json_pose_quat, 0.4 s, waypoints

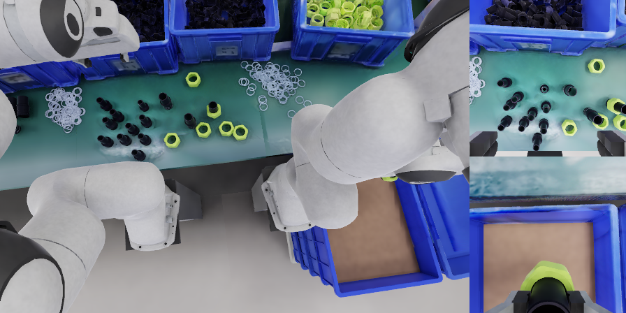R -9 -537 91, 0 2 -100, -2 -100 -2, 28. L 327 232 303, -1 -2 -100, 2 -100 2, 78. Camera -81 -36 865, 22 -3 -97, -12 -99 0
{"right": {"position": [-0.009, -0.537, 0.091], "rotation": [0.011, -1.000, 0.008, -0.001], "gripper": 0.028}, "left": {"position": [0.327, 0.232, 0.303], "rotation": [0.010, 1.000, 0.012, -0.007], "gripper": 0.078}}

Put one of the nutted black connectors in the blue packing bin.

{"right": {"position": [-0.036, -0.522, 0.096], "rotation": [-0.001, -1.000, -0.002, -0.001], "gripper": 0.017}}
